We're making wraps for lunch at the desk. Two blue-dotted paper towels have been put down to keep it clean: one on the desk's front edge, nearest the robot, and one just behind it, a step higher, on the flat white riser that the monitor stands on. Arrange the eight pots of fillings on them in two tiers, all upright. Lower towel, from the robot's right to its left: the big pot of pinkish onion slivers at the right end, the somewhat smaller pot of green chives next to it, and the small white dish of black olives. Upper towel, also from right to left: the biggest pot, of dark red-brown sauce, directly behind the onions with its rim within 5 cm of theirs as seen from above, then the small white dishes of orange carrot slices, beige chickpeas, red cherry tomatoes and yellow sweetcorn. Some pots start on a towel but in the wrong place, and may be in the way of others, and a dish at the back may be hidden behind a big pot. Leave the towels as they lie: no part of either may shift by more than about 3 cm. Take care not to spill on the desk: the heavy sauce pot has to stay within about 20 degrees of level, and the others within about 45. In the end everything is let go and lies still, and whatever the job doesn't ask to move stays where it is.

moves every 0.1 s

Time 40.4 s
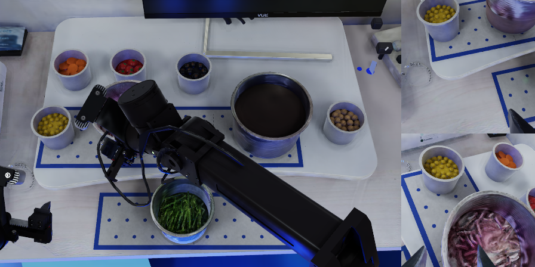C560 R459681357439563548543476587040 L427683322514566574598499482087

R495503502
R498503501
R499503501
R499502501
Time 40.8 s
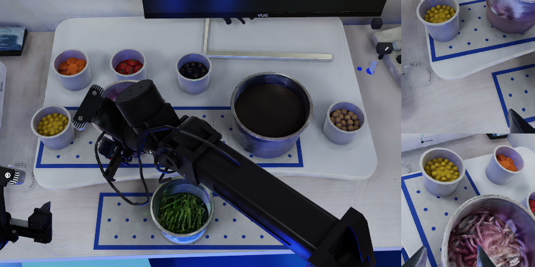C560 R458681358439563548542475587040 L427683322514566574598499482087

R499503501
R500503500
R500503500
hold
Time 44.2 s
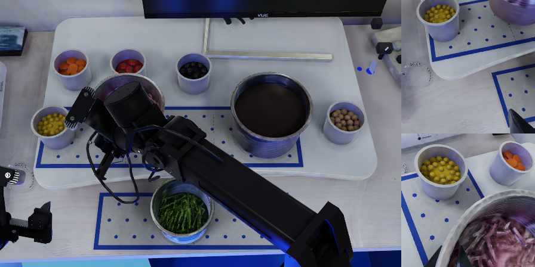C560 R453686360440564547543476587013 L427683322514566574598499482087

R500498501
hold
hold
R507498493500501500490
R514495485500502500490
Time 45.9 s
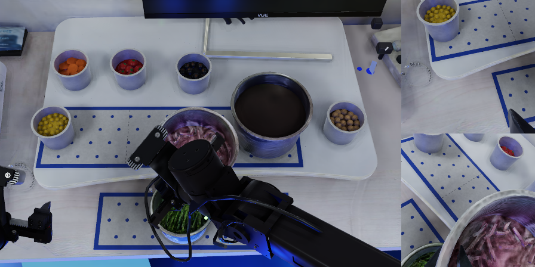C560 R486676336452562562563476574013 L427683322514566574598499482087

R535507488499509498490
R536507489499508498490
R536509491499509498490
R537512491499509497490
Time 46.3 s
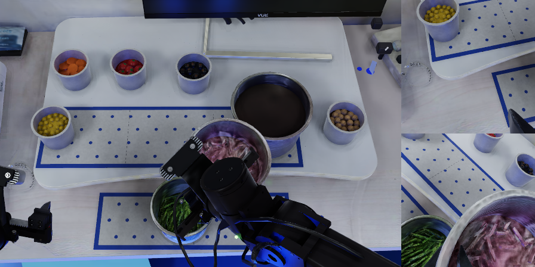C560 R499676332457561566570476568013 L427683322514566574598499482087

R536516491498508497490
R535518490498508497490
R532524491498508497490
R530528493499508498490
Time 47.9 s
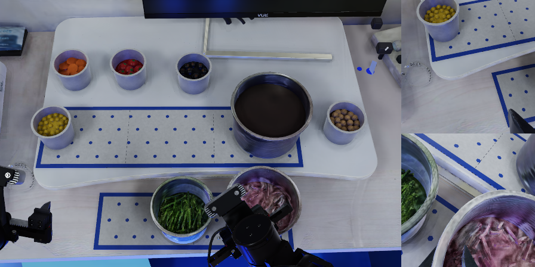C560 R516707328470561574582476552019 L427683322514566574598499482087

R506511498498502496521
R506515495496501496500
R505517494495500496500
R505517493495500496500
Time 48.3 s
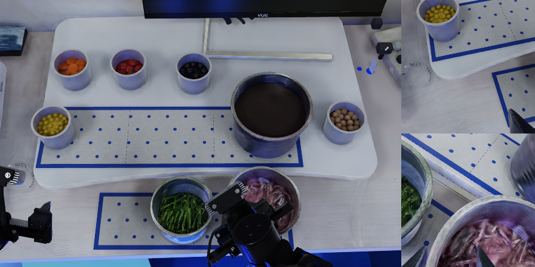C560 R516706330472559576583475550040 L427683322514566574598499482087

R505515494495500496500
R501502492496500497500
R497488492
R496476492
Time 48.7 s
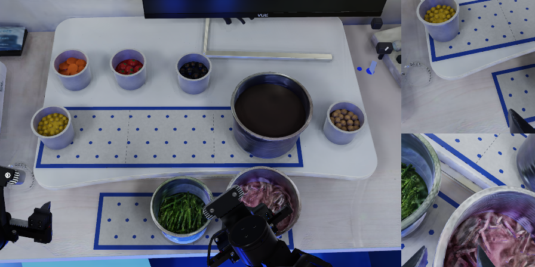C560 R516706327473563573581475552040 L427683322514566574598499482087

R498474493
R501476492
R503477491
R503486494
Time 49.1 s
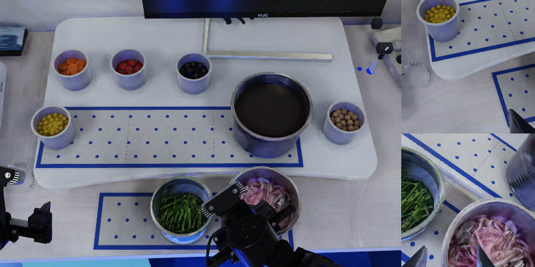C560 R516696324473563573582475552040 L427683322514566574598499482087

R503496498
R502501500
hold
hold
L504501511500499500500
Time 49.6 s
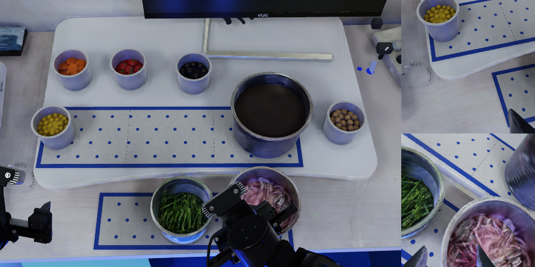C560 R516696324473563573582475552040 L428684322514566574598499482087

L509502521
L512501530502497500500
L512499534503497500500
L512499536503496500500
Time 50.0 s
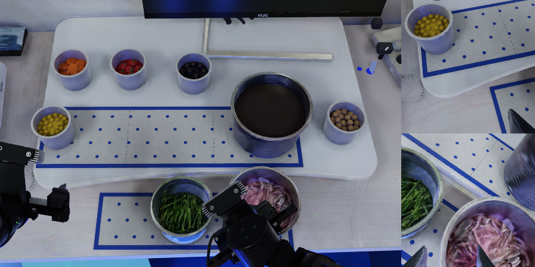C560 R516696324474563573582474552040 L432686333513566574599500483087

L513498537503497499500
L513499537503497499500
L513499536503496499500
L514499536503496500500
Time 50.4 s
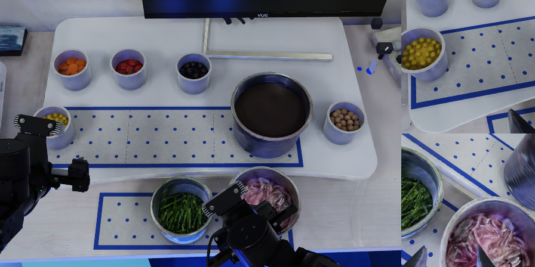C560 R516696324474563573582474552040 L437687345511565575599499485087

L514499536503496500500
L513499535503496500500
L513500535503497499500
L513499535503497499500
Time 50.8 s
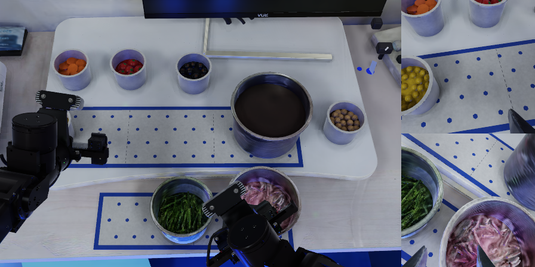C560 R516696324474563573582474552040 L443689359509564577599500489087

L514499535503496500500
L514500535503496500500
L514500535502496500500
L513500535502497500500
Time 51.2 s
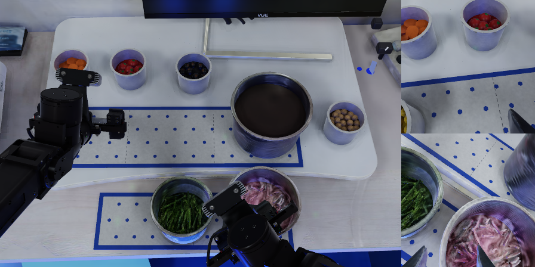C560 R516696324474563573582474552040 L448690371506562578600500492087

L513500534502497500500
L513502533502497500500
L513502533502496500500
L514502533501497500500
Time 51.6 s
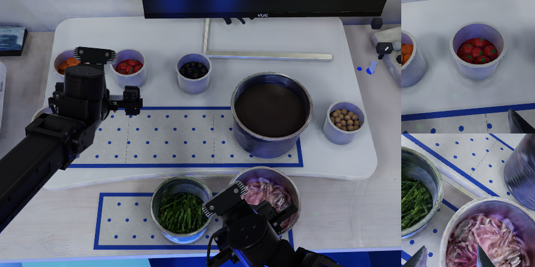C560 R516696324474563573582474552040 L454691385504560580600500495087

L513502531501497500500
L507502519
L505501515
L506500517500498500500
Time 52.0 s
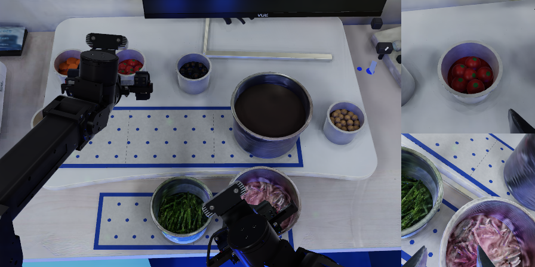C560 R516696324474563573582474552040 L458692395502560580600500497087

L507501517
L506502512
L504500510
L503499509501498500500
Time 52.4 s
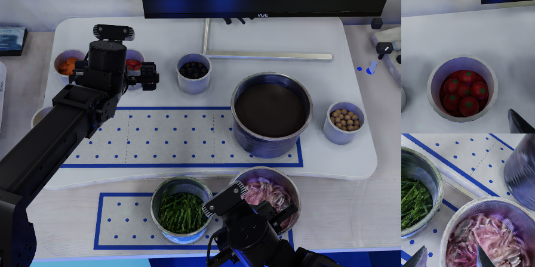C560 R516696324474563573582474552040 L460693400502560580600500498087

L502500507
L503500507
L503499507
L502500507
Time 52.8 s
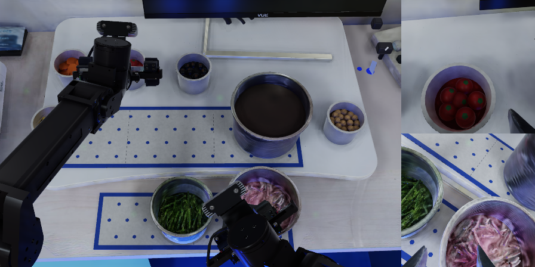C560 R516696324474563573582474552040 L461693403501559581600500499087

L501500504
hold
L500498500
L500498501
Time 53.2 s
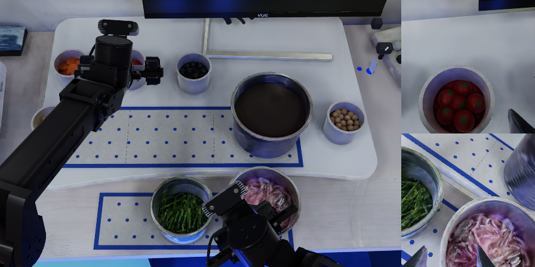C560 R516696324474563573582474552040 L462694404501559581600500499087

hold
hold
hold
hold
L500507504
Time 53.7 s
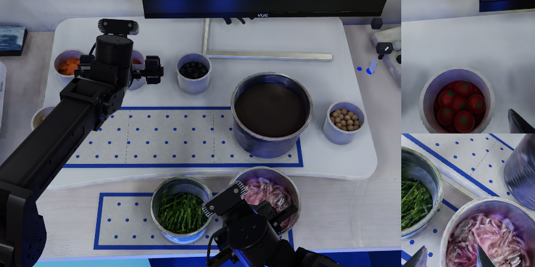C560 R516696324474563573582474552040 L462693404500559581600500499087

L500516508
L500522513
L499521516
L499513518
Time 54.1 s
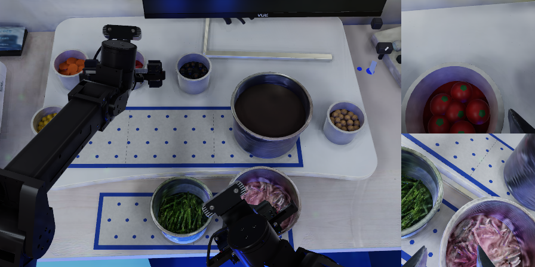C560 R516696324474563573582474552040 L462702409500560580600500500087

L500507518
L501503515
L500503511
L500503505499501501468
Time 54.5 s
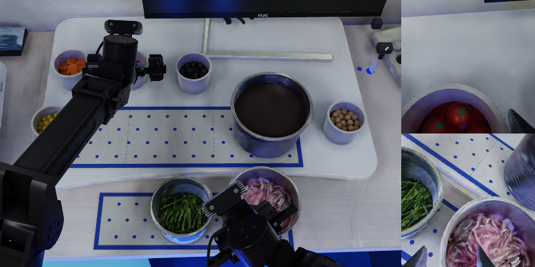C560 R516696324474563573582474552040 L462704414500559581600500500087

L499502502499501501468
L500500500500501500478
L500500500500501500478
L500500500500501500478
L500492499
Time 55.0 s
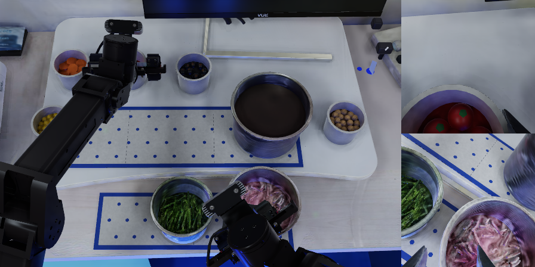C560 R516696324474563573582474552040 L462704414500559580600500500078

L499485499
L498476494
L497468491502499500490
L498470494503499499490
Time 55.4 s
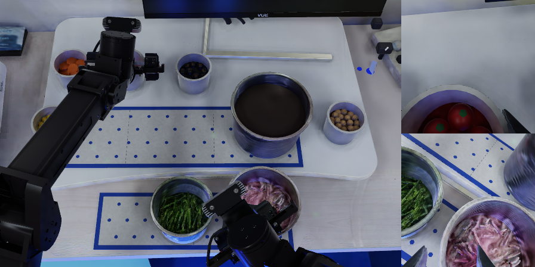C560 R516696324474563573582474552040 L461700411500562579600501500078

L499479499504499499490
L500490500
L500491501
L500488502503499499490
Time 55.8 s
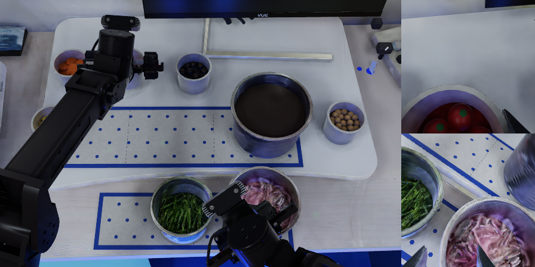C560 R516696324474563573582474552040 L461699411500562579600501500078

L500487502503499499490
L500488502503499499490
L500491502
L501495501
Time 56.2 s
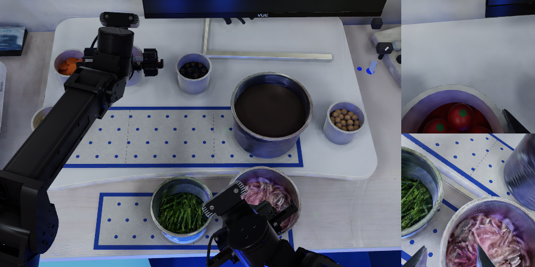C560 R516696324474563573582474552040 L461696411499560580600500500078

L500498501
hold
hold
hold
R511498500500501501540 L498499493
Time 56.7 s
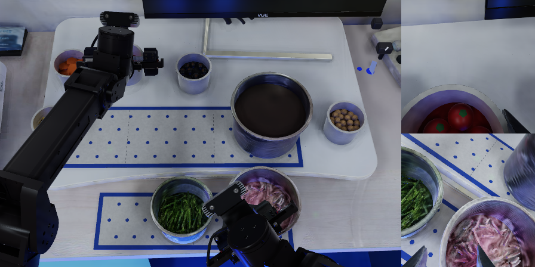C560 R517695324474563573582475551047 L461696411500560580600500500078

R521496499499503502540 L495500485500499500490
R529495498499504502534 L494500480500498500490
R532497497497504502515 L494501478500497500490
R533497497497505503506 L495503476500497500490
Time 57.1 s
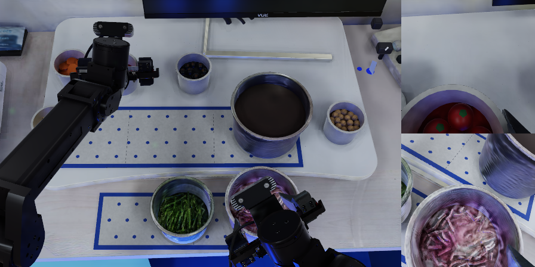C560 R528692325477562575587479545087 L459695403497560580600500503078

R533498496497505503500 L495503476500497500490
R533498495497506503500 L494503476500497500490
R532498496497506504500 L493503476500496500490
R532498496496506504500 L493505475500496500490
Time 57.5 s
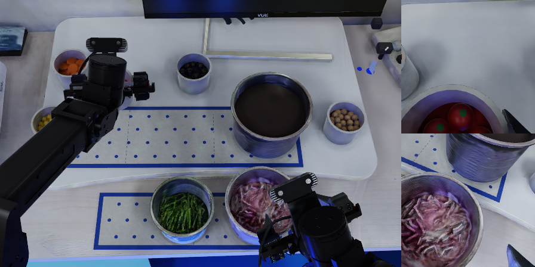C560 R542690324482563576592484535087 L456695393494559580600500507078

R532498496496506504500 L493506475500496500490
R531498496497506504500 L493507476500497500490
R530497497498506505500 L492507476500497501490
R531497497497506505500 L492509477500497501490
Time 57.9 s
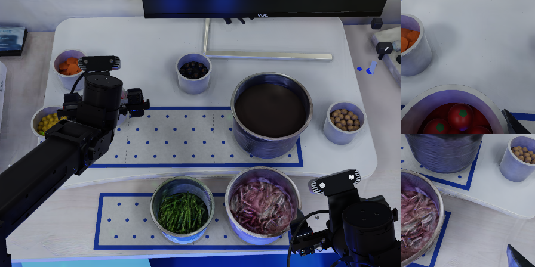C560 R556687324487564576597491524087 L454696384491559580599500511078

R531498496497506505500 L493511478
R529496496498505505500 L494513481499498500490
R527494498499504504500 L495513484
R515496499499501503500 L496510490
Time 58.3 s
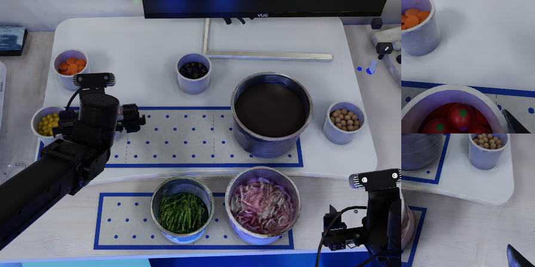C560 R568686324492565576599496513087 L452699377490559580599500513078

R512497499499500502500 L498509494
R513497499500500502500 L498509496
R514497499500501502500 L498511496
R509497499 L498510496
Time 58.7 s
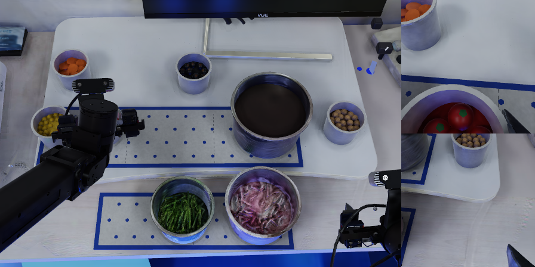C560 R575685324494565576600498509087 L451701376490559580599500513078

R503498499 L499507497
R502499499500498502500 L499507498
R503499500 L499508498
R504498500500499501500 L499509497
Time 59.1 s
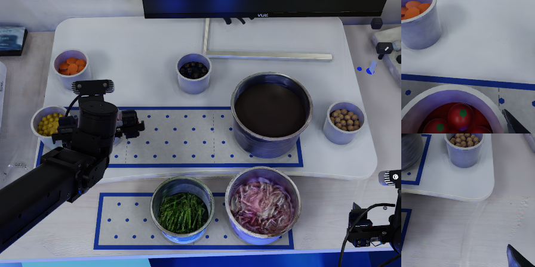C560 R577684323494565576600500509087 L451701376490558581599499513078

R504498500 L499509497
R504498500500499501500 L499509498
R503498500 L499509498
L499509498499499501514
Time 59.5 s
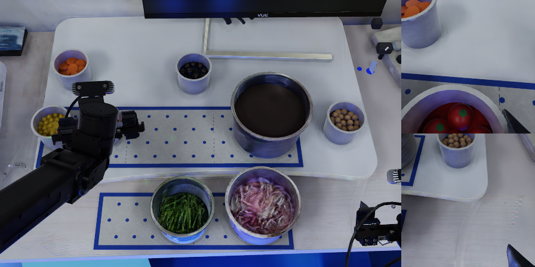C560 R580683324495565576600500507087 L451702376490558581599499513078

R498499500 L499509498498499501511
R497500500 L499508498498500501509
R497500500 L499511496497500501500
R496500500 L499511496497501502500
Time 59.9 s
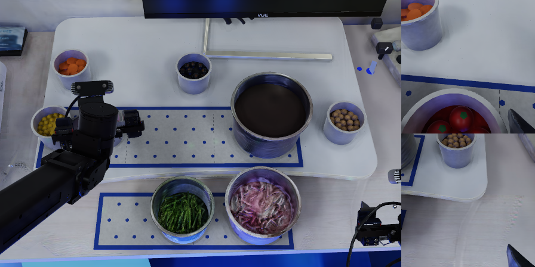C560 R580683324494565576600500507087 L451702376489557581599499514087

R496500500 L499510497497501501500
R497500500 L500508498
L500506498
L500505498
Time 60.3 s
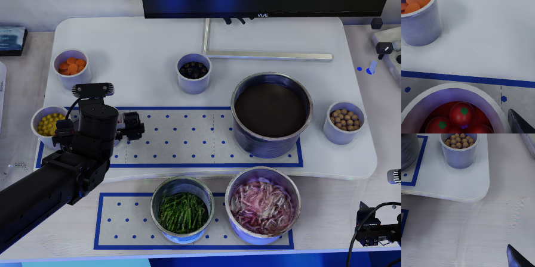C560 R580683324493565576600500509087 L451703375489558581599500514087

L500503499
hold
hold
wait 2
L500491497
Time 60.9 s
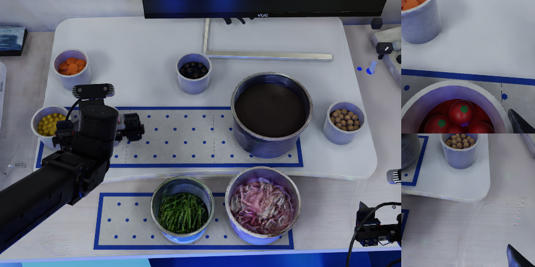C560 R580683324493565576600500509087 L451704375489559580599500513087

L501481494
L506471495501501500500
L511466498502503500500
L518475506503505500500
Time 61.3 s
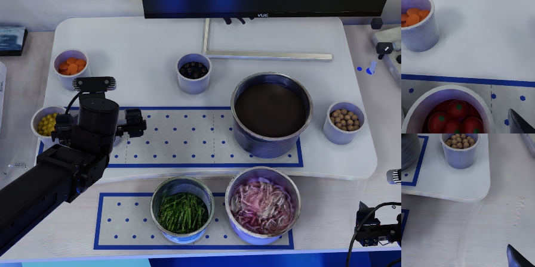C560 R580683324493565576600500509087 L454695374491559581599500510087

L524484513503507500500
L530492517503510500500
L531496518503511500500
L531495519504512500500
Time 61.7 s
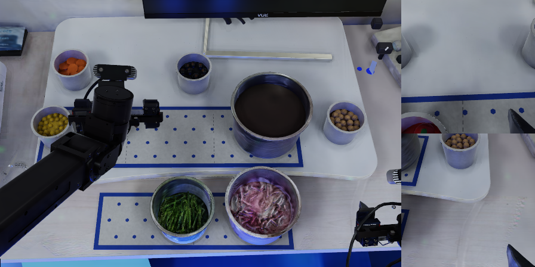C560 R580683324493565576600500509087 L462694379500557582600500500087

L531493521505512499500
L532492521505512499500
L532493520505513499500
L532494520506513499500
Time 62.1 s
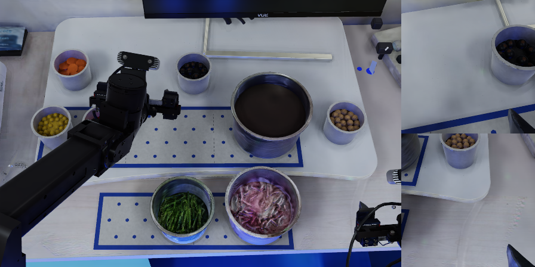C560 R580683324493565576600501509087 L473693387512554583599500485087

L532495520506513498500
L532495520505512498500
L531494519505511498500
L521494512504507499500
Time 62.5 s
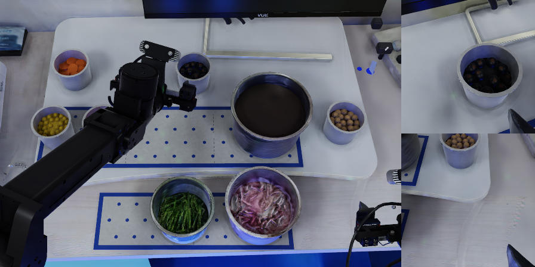C560 R580683324493565576600501509087 L484694395526550583595500470087

L517495510503506499500
L517493511503506499500
L517495510502506499500
L515497507501505499500
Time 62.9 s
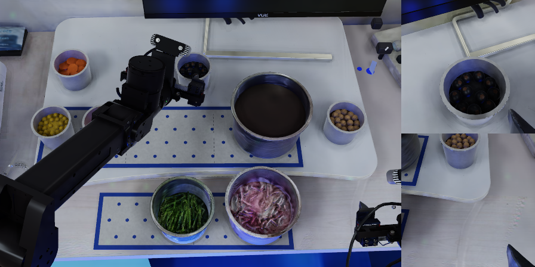C560 R580683324493565576600501509087 L490694399532548582593500464087

L510497504501503499500
L508496503
L509495504502502499500
L510496504502502499500
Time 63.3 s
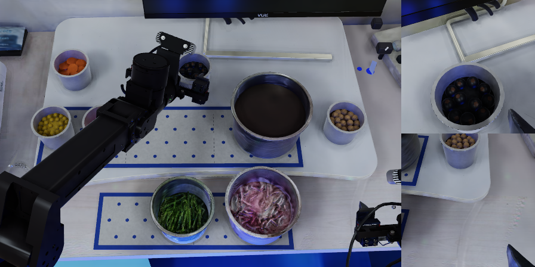C560 R580683324493565576600501509087 L492694400534547581592500462087

L510496504501503499500
L509495505501502499500
L508495504502502499500
L506496502
